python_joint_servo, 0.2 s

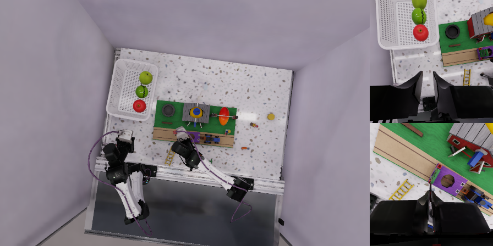R joints 64 103 82 -42 15 28, 208 54 108, 43 27 -86, 53 -85 0, 2. L joints 26 47 61 -60 24 23, 205 338 238, 75 -9 -65, -12 -99 0, 25. Camera 274 52 1429, 4 1 -100, 13 -99 -1
right.servo_j([1.114, 1.797, 1.430, -0.730, 0.266, 0.493])
right.gripper.move(0.002)
left.servo_j([0.445, 0.814, 1.070, -1.055, 0.416, 0.395])
left.gripper.move(0.025)

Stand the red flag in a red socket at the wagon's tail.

right.servo_j([1.114, 1.793, 1.422, -0.717, 0.268, 0.481])
right.gripper.move(0.024)
